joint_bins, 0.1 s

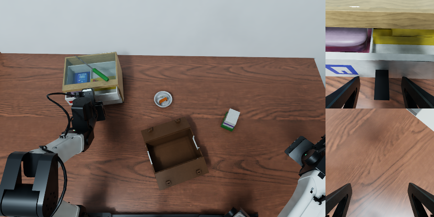R joints -46 66 62 -52 1 -1, 199 -469 219, 36 -41 -84, -73 -68 2, 75. L joints -3 97 41 21 -8 -8, 436 261 98, 82 13 -56, 16 -99 2, 54. Camera 18 -35 879, 46 1 -89, 2 -100 -1

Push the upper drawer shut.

128 128 128 128 128 128 213 129 133 133 130 128 129 152
